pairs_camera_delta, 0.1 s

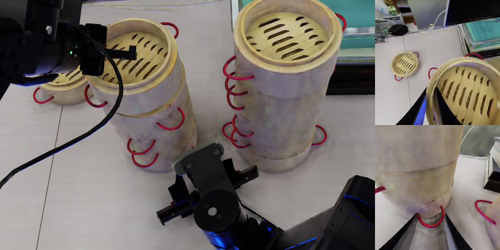R 5 66 778, -37 -58 72, 90 -41 13, 41. L -131 -103 637, 21 -15 97, 97 13 -19, 15. Camera 725, -9 -50 -86

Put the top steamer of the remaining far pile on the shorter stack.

R: position x=+0 y=+0 z=+0 grip=-10 | L: position x=+2 y=+4 z=+9 rotation rx=-0.2 ry=-0.7 rz=-0.3 grip=-15
